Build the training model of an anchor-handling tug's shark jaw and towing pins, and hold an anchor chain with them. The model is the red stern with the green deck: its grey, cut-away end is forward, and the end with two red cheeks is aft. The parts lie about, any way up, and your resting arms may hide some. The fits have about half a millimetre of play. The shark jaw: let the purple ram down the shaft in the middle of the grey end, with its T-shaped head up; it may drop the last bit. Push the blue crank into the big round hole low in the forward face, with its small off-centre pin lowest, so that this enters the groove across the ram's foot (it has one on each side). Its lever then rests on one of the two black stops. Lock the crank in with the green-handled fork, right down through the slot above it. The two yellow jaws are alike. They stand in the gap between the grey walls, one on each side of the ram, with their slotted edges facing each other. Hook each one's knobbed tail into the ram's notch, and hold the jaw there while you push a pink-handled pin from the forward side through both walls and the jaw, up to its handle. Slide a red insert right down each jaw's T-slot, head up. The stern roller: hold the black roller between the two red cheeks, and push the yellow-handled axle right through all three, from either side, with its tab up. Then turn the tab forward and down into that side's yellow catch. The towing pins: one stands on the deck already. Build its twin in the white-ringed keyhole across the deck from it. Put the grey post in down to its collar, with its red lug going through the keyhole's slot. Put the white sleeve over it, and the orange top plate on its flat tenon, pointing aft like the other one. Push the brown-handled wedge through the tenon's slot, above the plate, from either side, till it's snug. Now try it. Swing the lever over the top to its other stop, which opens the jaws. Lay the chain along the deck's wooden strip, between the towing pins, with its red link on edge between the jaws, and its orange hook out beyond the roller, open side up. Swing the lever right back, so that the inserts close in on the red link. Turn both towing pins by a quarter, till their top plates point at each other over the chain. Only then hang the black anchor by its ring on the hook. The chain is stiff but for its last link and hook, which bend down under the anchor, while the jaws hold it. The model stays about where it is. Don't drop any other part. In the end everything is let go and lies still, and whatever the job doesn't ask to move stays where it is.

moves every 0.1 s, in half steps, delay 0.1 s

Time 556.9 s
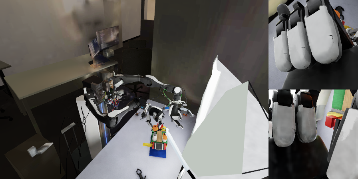C532 R534706455499574432400504506032 L593699461571552453430551450089

R498466471500512498490
R499474477498512498490
R498484483500512500490
R497484487498510500490
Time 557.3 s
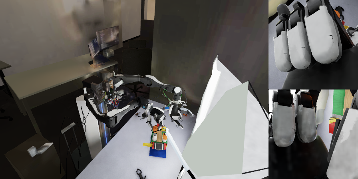C532 R534706451491578438401499514032 L593699461571552453430551450089

R500482492495506497490
R503486495493502496490
R501484494491502496490
R501486494491502496490
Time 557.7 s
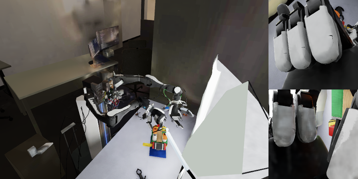C532 R534707450488579440401498517032 L593699461571552453430551450089

R501490496491500496490
R501486494491500496490
R499480494493502496490
R501476494493502496490
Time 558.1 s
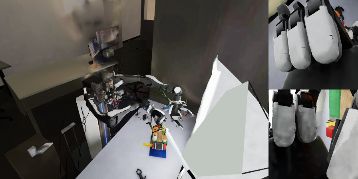C532 R534709450488579440401498516032 L593699461571552453430551450089

R501476494491502496490
R499478494491502496490
R499478494493502496490
R499484496495500497490
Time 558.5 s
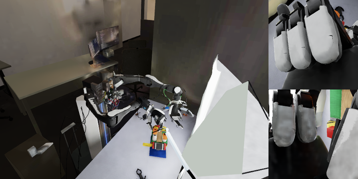C532 R534708450488578439401498517032 L593699461571552453430551450089

R500488498
R500492498
hold
hold
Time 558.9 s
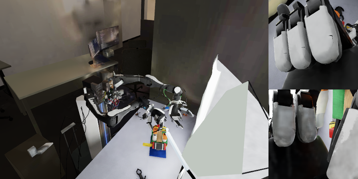C532 R534707450489577438401500517032 L593699461571552453430551450089

hold
hold
R498500500500498500490
R497500497498494500490
R497500495498492500490
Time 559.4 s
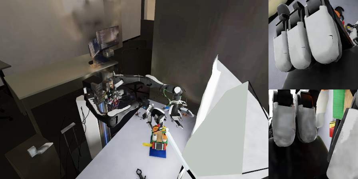C532 R534706450490577437401500516032 L593699461571552453430551450089

R497502495500492498490
R497502495500494498490
R497502495500494500490
R499504496500494500490
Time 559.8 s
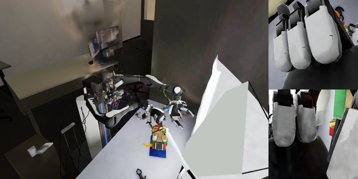C532 R534705449494577436401502511032 L593699461571552453430551450089

R499504496500494500490
R498506498
R498510500502496500490
R500512500
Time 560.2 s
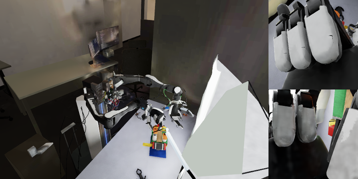C532 R534706449497577436400502508032 L593699461571552453430551450089

R502512500
R502512500
R502512500
R500510500
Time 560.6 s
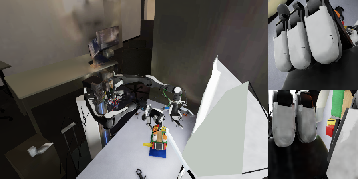C532 R534707449497577436400502507032 L593699461571552453430551450089

R500506500
hold
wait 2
R500506498
R499508494
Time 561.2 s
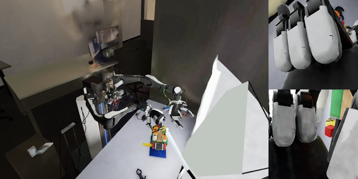C532 R534708449497577436400502507032 L593699461571552453430551450089

R499510496
R498510498
R498508498
R498508498498500502490
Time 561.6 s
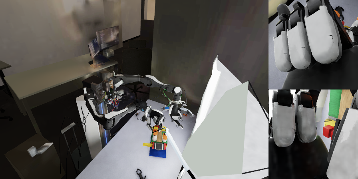C532 R534709449497577436400502506032 L593699461571552453430551450089

R500508498
R500510498
R498506498
R498506498
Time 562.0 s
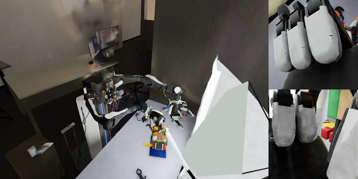C532 R534711449497576436400502506032 L593699461571552453430551450089

R498504498
R498504498
R498504498
R498504498
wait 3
R498502500
R498500500500498500490
R502500502
R505500503
R503500507
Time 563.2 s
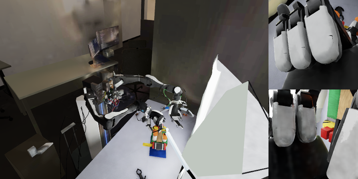C532 R535711449498576435400502506032 L593699461571552453430551450089

R498502510
R495502505
R494500501
R496500499
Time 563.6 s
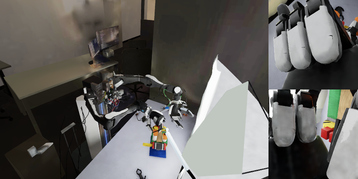C532 R535711449498576435400502506032 L593699461571552453430551450089

hold
R500502502
R502504502
R502506502
R501508504
R500508502
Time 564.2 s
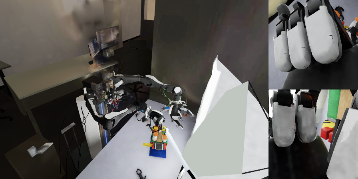C532 R534711449498576435400503506032 L593699461571552453430551450089

R500508502
R500508502
R500508502
R500508502
R500508502
R500508502
R500506502
R500506502
R500506502
R500506502
R500506502
R500506502
R500506502
R500506502
R500506502
R498504500
R498500498
R498498498
R498496498
R502498500
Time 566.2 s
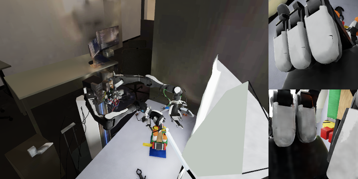C532 R535711449498576435400502505032 L593699461571552453430551450089

R505498503
R503498503
R503498505
R500498508
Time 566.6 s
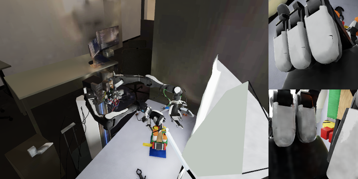C532 R535711449498576435400502506032 L593699461571552453430551450089

R498500510
R495500503
R492498498
R495498497
R499498496
R500500498
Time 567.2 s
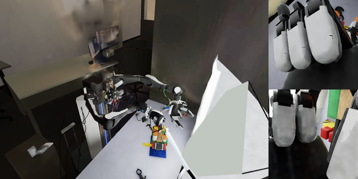C532 R535711449498576435400502505032 L593699461571552453430551450089

R501502504
R501506504
R500506502
R500506500
R500506500
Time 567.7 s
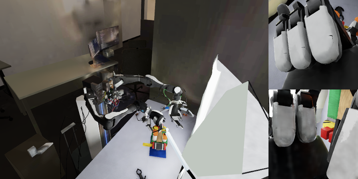C532 R535711449498576435400503506032 L593699461571552453430551450089

R500506502
R500506502
R500506502
R500506502
R500506500
R500506500
R500506502
R500506502
R500506502
R500506502
R500506502
R498500500
R496494499
R498490502
R498486502
R498480502
